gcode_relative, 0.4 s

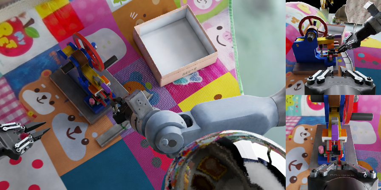R 453 4 68, 68 21 -70, 31 -95 0, 10. L 415 197 170, 24 -82 -53, -96 -28 0, 19. Camera 33 93 1113, 35 -15 -92, -40 -92 0

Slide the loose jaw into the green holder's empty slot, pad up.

T1 G91 G1 X8.5 Y2.7 Z1.0 A0.1 B0.0 C-0.1 S0.0
T2 G91 G1 X0.0 Y0.0 Z0.0 A0.0 B0.0 C0.0 S19.1
